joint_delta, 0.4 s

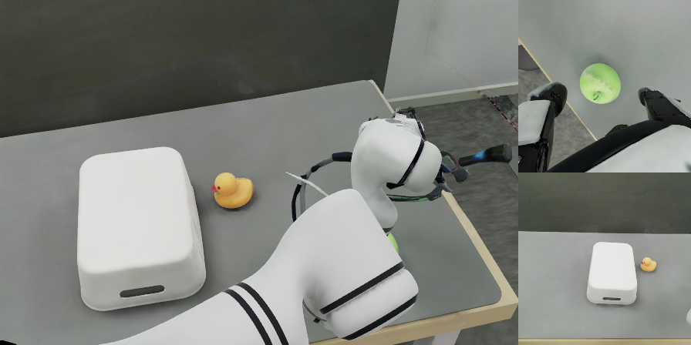R joints 27 -74 -31 132 5 -106 -28, 320 -161 137, -12 6 -99, 86 -50 -14, 82, tips 27 14 156, 24 124 165, 3 66 88, -17 69 82, -37 70 77. Camera -287 144 861, 69 -15 -71, -21 -98 0

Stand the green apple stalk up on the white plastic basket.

R434550622444697490428513t501497499i501504500
